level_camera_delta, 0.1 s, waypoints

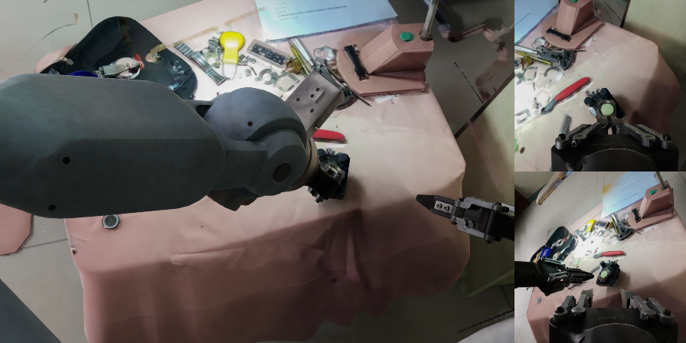R 242 695 344, -55 62 56, 81 56 18, 40. L 127 777 418, 35 86 36, 72 0 -70, 7. Camera 847, 5 88 48, 100 -5 0

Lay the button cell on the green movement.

R500500500500501500499 L505505507501499500494
